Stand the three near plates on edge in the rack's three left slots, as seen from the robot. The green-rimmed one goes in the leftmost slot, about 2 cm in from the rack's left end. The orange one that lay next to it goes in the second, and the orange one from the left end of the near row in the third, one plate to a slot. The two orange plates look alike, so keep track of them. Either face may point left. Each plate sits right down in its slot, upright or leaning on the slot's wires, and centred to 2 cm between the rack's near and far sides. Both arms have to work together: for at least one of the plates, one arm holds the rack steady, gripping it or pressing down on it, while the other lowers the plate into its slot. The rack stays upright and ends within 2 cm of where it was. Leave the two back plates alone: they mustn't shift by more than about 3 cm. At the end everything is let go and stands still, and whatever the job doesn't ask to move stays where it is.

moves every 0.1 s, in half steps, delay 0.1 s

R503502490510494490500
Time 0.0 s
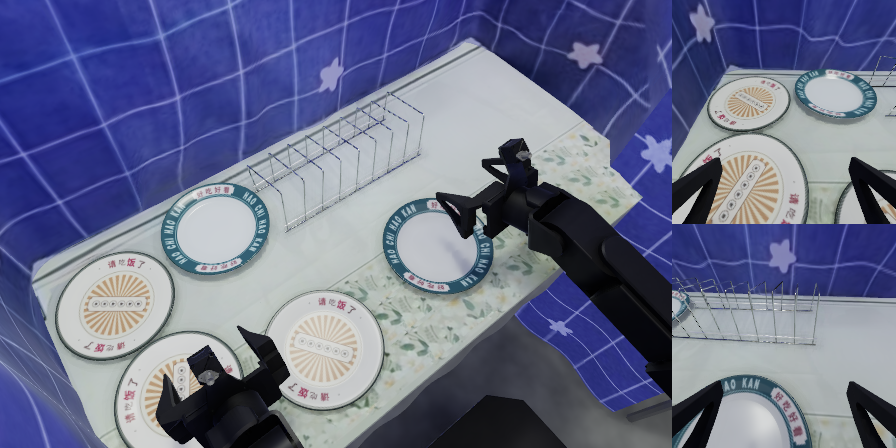C558 R546652360443537573579500561100e629649272 L455652294445536575581500559099e517649190

R508500479520488480500
R509506467523484475500
R512506467525484473500
R506500465523482475500
R505496466525482476500
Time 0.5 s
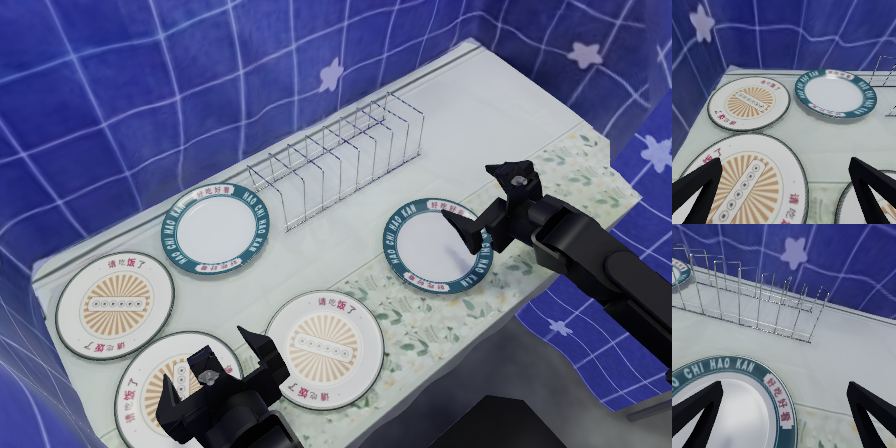C558 R548655355443536574569473567100e636646272 L455652294445536575581500559099e517649190

R508498466525482476500
R508500466525482476500
R508498466525482476500
R506498465523482475500
R504498464523482475500
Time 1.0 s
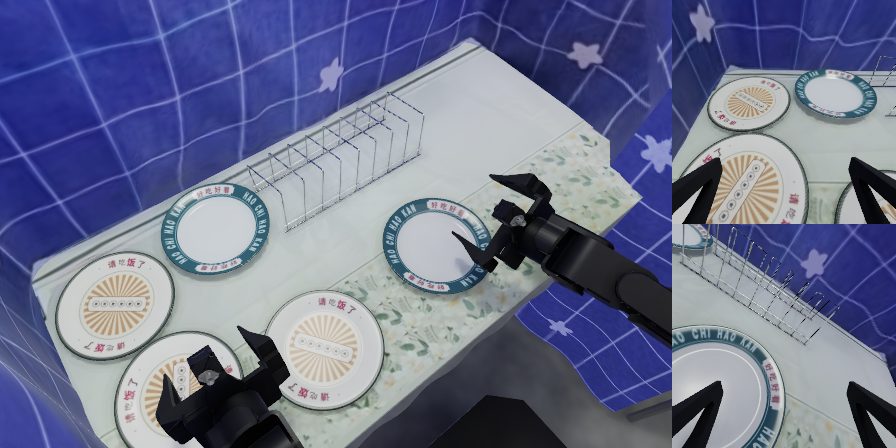C558 R550656349440533573550444566100e645643274 L455652294445536575581500559099e517649190

R504498464524482478500
R506500465524482478500
R507502463523482475500
R506500465523482475500
R504498464524482478500
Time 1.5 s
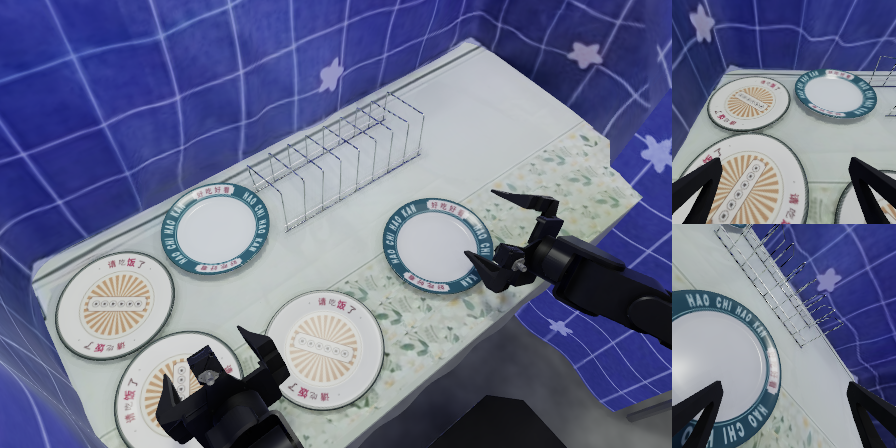C558 R552657342437531571526422557100e653639276 L455652294445536575581500559099e517649190

R504498464524482478500
R506500462522482477500
R507500463523482475500
R507500463522482477500
R506500465520484480500
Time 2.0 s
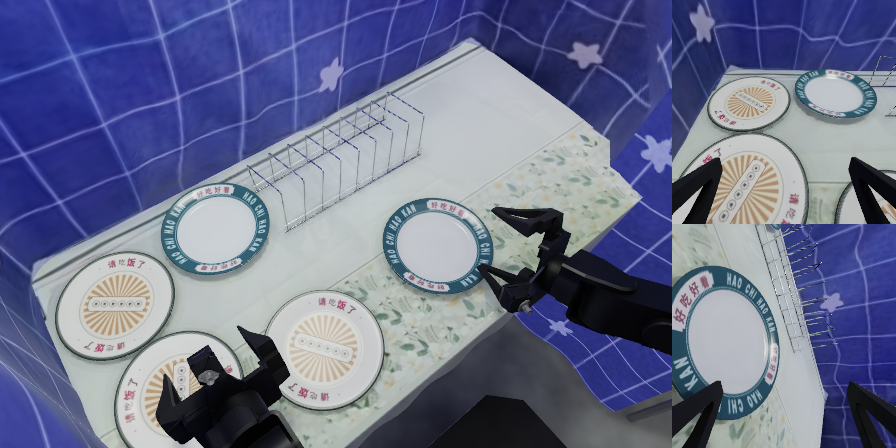C558 R554658335434531569500409541100e659635280 L455652294445536575581500559099e517649190

R505498469517486483500
R502496474515488486500
R501494481509492492500
R501496481508494493500
R503496480512492491500
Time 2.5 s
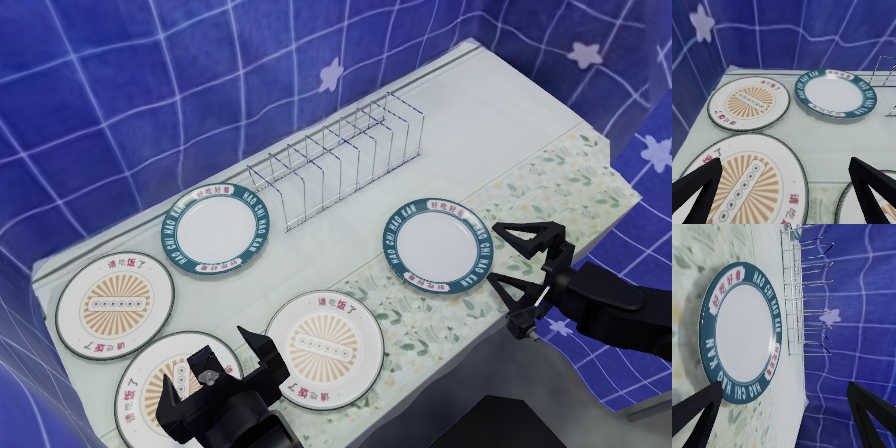C558 R555659332433531568487405529100e662632282 L455652294445536575581500559099e517649190

R503498475512490487500
R504498478511490488500
R499494484506492495500
R500494490
R499492492
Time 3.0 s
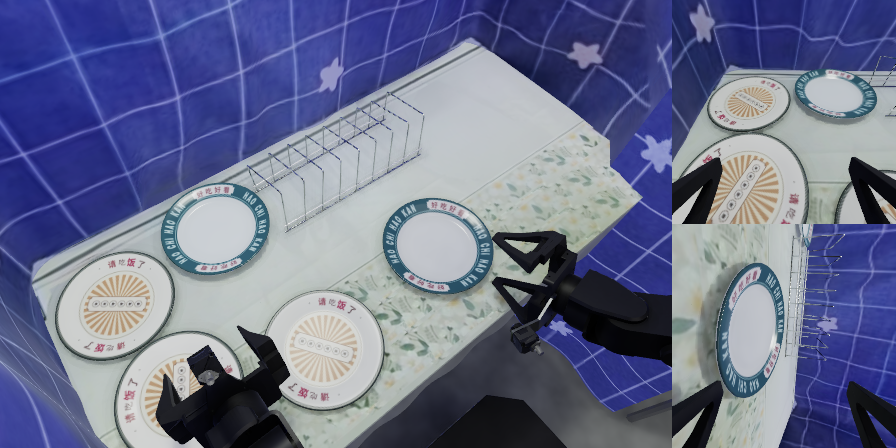C558 R555660329432532566478405523100e663630284 L455652294445536575581500559099e517649190

R499492492
R500492493
R500492493
R499496494
R498498496
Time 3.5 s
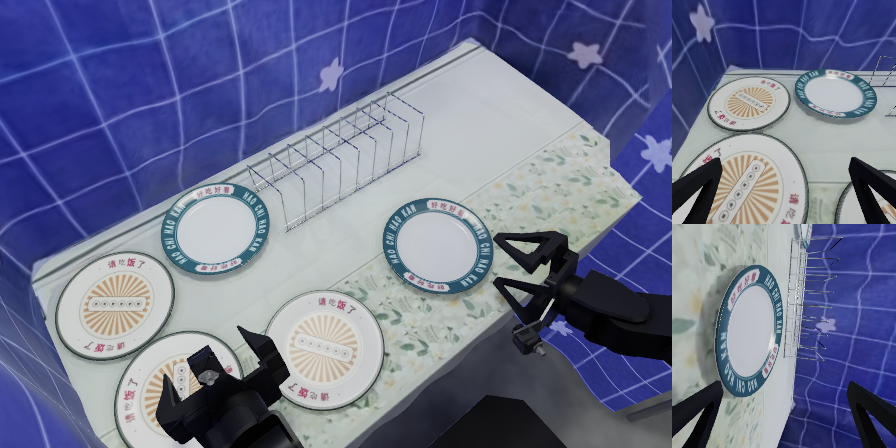C558 R555659328432531566478405522100e664630284 L455652294445536575581500559099e517649190

hold
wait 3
R499518502
R498536506
R497554510
R497560515
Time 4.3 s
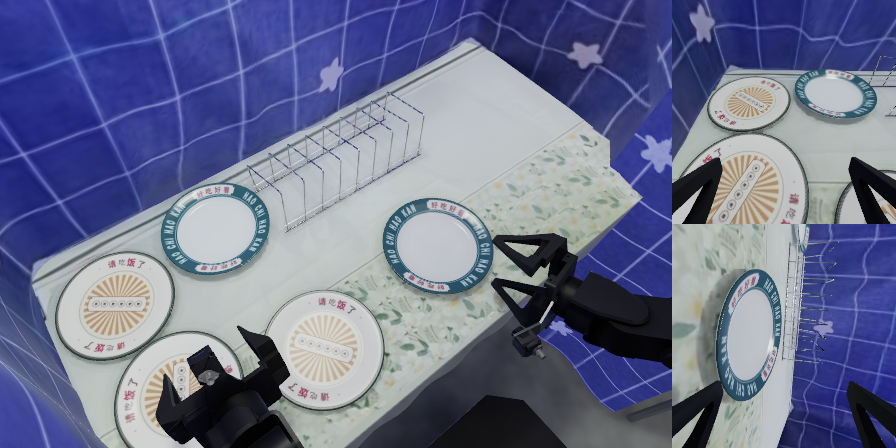C558 R555661328430530565478405520100e663630284 L455652294445536575581500559099e517649190

R485536521
R477516528
R473504530
R473504527
R474506525
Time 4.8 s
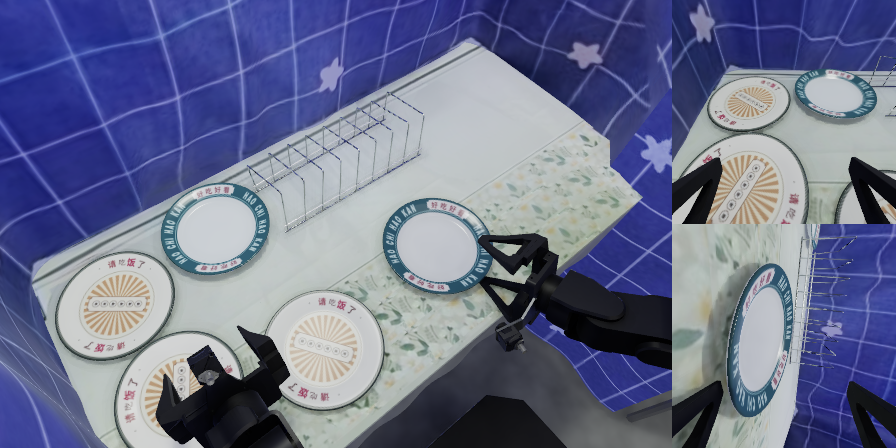C558 R551666333431530566477405520100e659633286 L455652294445536575581500559099e517649190

R474506525
R483506520
R492508511
R498506503497502500481
R499506502497502500481
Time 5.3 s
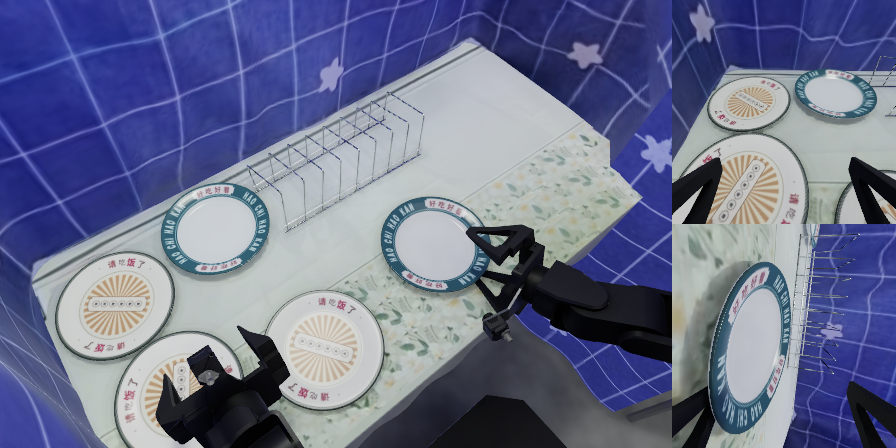C558 R549666335431530566477405520095e656635288 L455652294445536575581500559099e517649190

R500504500499502502471
R501504498499502502482
R501504498496502499470
R501506498492502497481
R500502500492502497470
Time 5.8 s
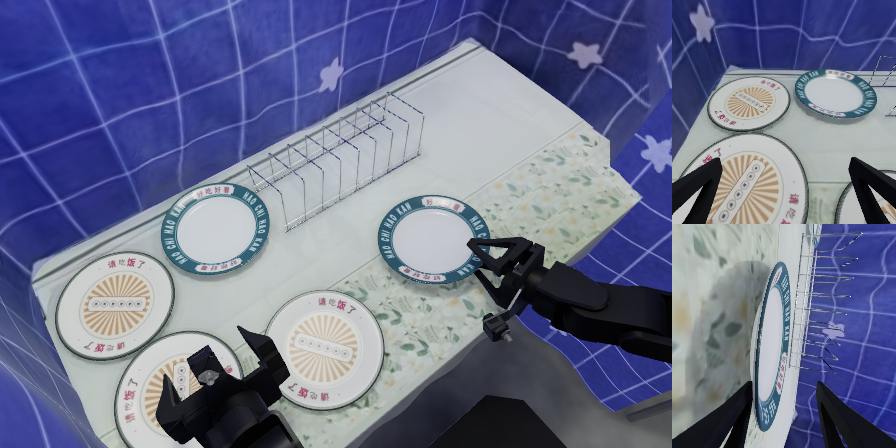C558 R549668335432533565475406522039e656635288 L455652294445536575581500559099e517649190

R499492502496500499482
R498488503496500499471
R499490504497502498482
R500488507500502500494
R497488508
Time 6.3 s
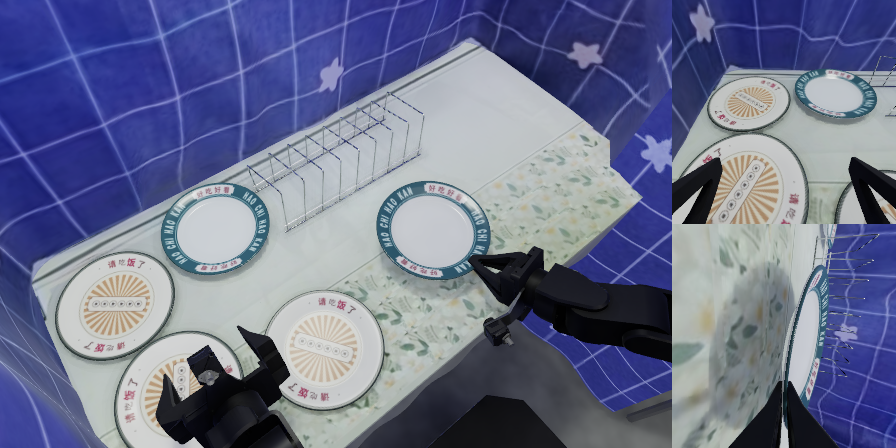C558 R549668333433539564471408526004e657634288 L455652294445536575581500559099e517649190

R508480499
R519468487
R524446481
R523432482
R515412489
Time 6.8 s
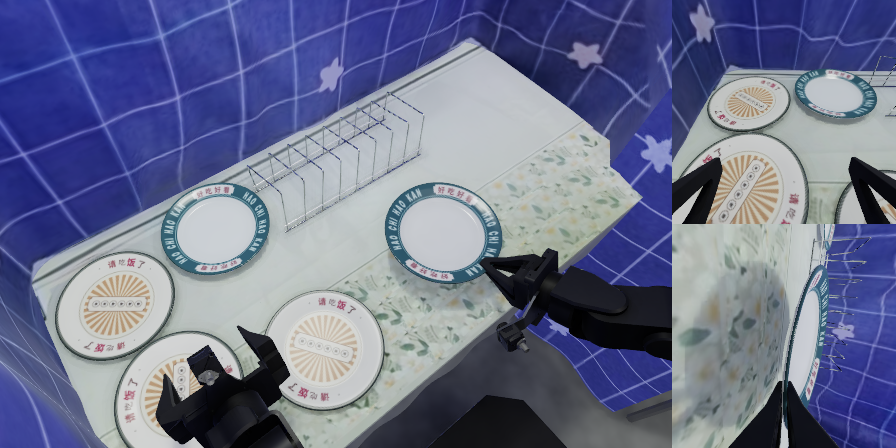C558 R554662329434541563470409527004e661632287 L455652294445536575581500559099e517649190

R513404492502500507498
R508436496
R503468502
R502494504
R502496507
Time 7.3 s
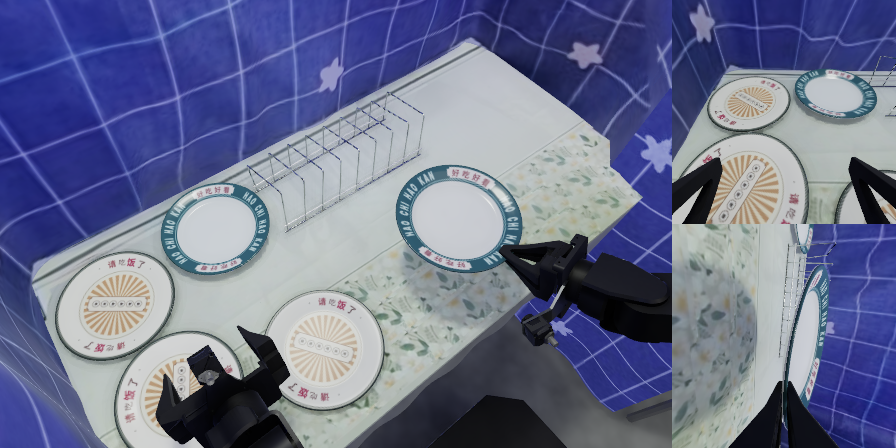C558 R555650328432538563472408526004e664628288 L455652294445536575581500559099e517649190

R502496507
R502496504
hold
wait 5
R496496502499502502498e496504499
R485488507495506511498e484512501
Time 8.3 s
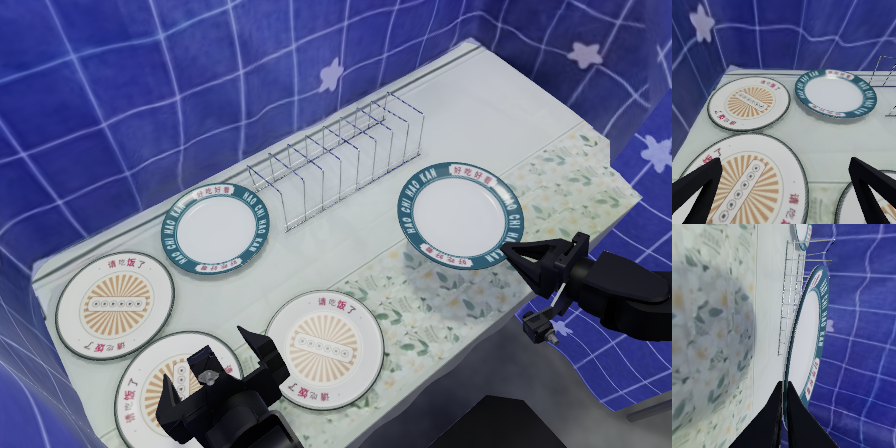C558 R556650328433538564473408527004e663629288 L455652294445536575581500559099e517649190

R471472516491512523498e470522503
R453456527485520534498e452536504
R441446536481524543498e434544509
R436444540474528548498e422546512
R434448536466528550498e412546515
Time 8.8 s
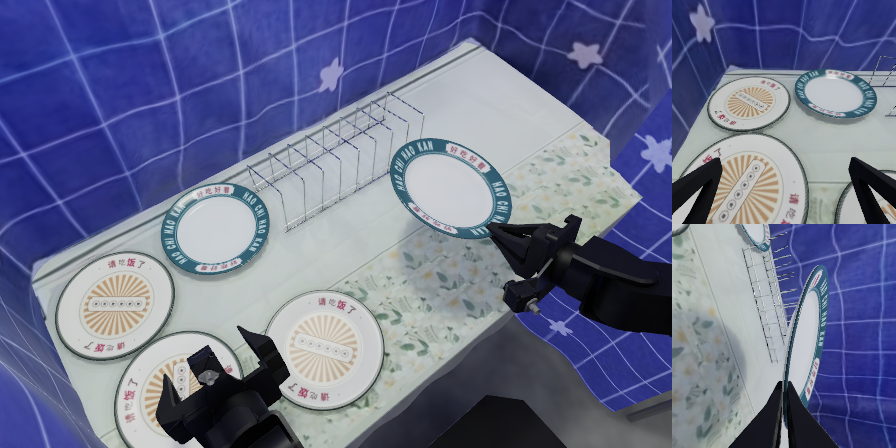C558 R546638334436529571510411545004e653636289 L455652294445536575581500559099e517649190

R428448534460528550498e400546518
R423448528454524553498e390542521
R416450520448518551498e383534523
R413456510444514546498e381526527
R408458500444508543498e378518527
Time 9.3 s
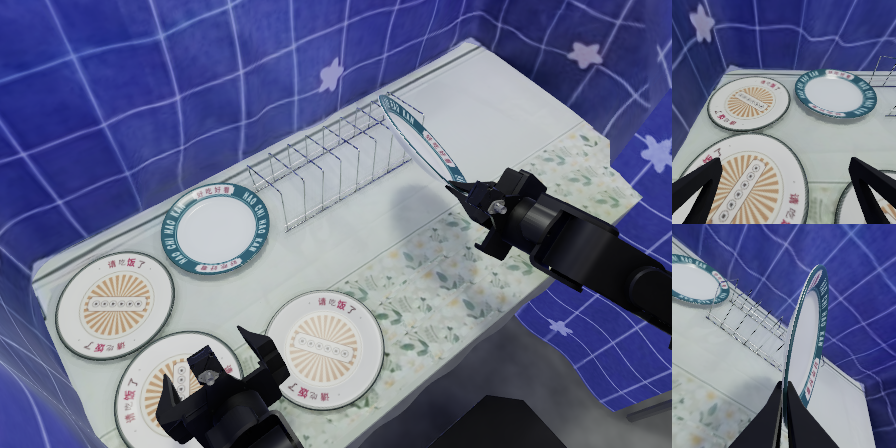C558 R530626341439534571556455570004e629644293 L455652294445536575581500559099e517649190

R405460484443500537498e382510525
R407462474445496531498e388502524
R409458465451490526498e396496523
R417460461457486521498e409492520
R430466463465486517498e425490517
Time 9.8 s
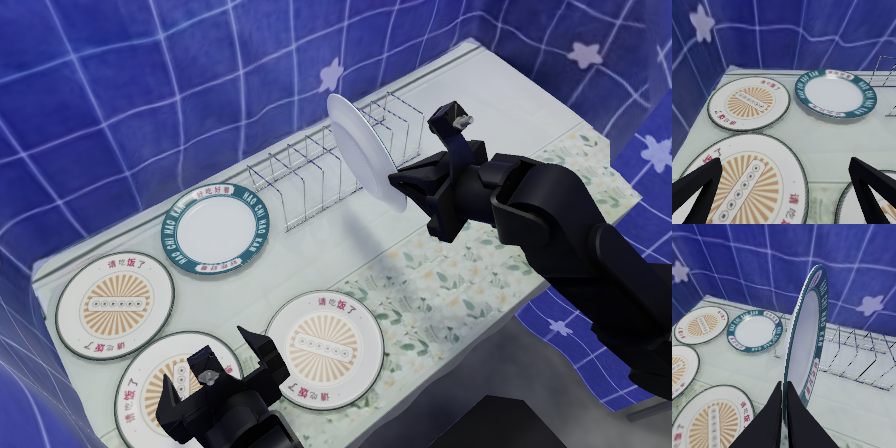C558 R510616334426546548559511580004e605646298 L455652294445536575581500559099e517649190

R447474468476488509498e443490513
R464486478488492503498e463492510
R478494489496496502498e481496506
R486502495
R488502496
